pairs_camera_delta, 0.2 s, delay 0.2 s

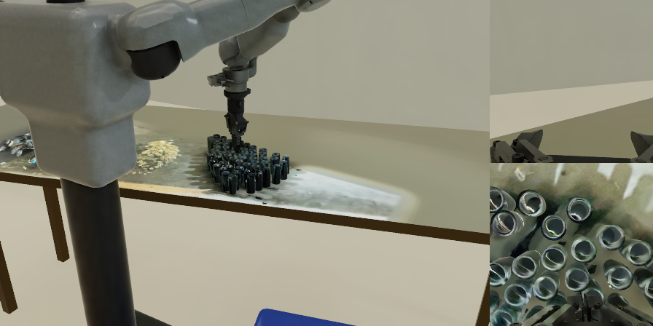R -25 -35 1369, 1 91 40, -40 -37 84, 4. L -474 -298 1525, 65 -4 76, 73 29 -62, 89. Camera 569, 0 -91 -40

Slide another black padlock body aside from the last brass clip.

R: position x=+2 y=+0 z=-5 rotation rx=+0.0 ry=+0.1 rz=+0.0 grip=+13
